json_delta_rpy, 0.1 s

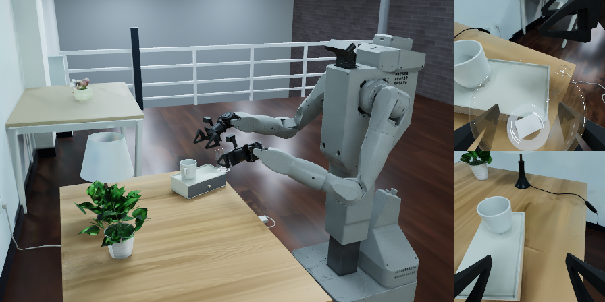R 677 -327 182, 84 34 -42, 37 -93 0, 90. L 622 -157 149, 44 -79 -43, -87 -49 1, 70. Camera 1332 1675 912, -35 -87 -34, -93 37 0

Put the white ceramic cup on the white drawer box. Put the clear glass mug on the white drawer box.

{"right": {"position": {"x": -5.1, "y": -11.8, "z": 0.2}, "rotation": {"roll": 0.2, "pitch": 0.1, "yaw": 0.0}}, "left": {"position": {"x": 6.0, "y": -11.2, "z": 0.4}, "rotation": {"roll": -0.1, "pitch": 0.2, "yaw": 0.2}, "grip": 0.32}}
